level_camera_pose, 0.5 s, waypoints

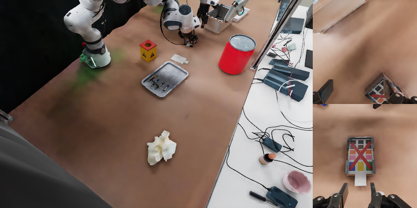R 240 793 1115, 24 88 42, 87 0 -49, 43. L 352 772 1292, -4 100 -6, 22 -5 -97, 87. Camera 868, 0 83 56, 100 0 0
R560698529524588542587500451043 L588693573496600494522495403087

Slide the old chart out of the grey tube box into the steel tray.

R559699527525587544587500451044 L577700559494599489584500446088
